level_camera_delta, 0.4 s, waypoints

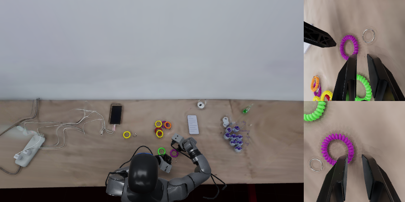R 195 1178 354, -31 95 7, 61 14 78, 18. L 128 1172 286, 69 67 27, -36 64 -68, 14. Camera 1211, 2 85 52, 100 -2 0

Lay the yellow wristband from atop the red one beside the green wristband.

R484481512506518504501 L443470525460476476501
